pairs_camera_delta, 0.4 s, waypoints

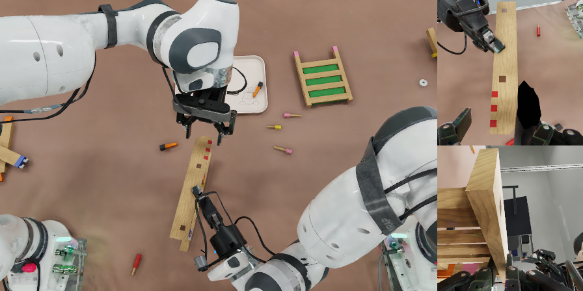R -53 118 866, -53 -80 29, 0 -34 -94, 13. L -39 -17 872, -12 75 65, -97 -22 8, 72. Camera 1034, -2 -35 -94

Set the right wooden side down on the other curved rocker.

R: position x=+0 y=+0 z=+0 grip=-12 | L: position x=-7 y=+32 z=+27 rotation rx=+0.0 ry=+0.0 rz=+0.0 grip=+1
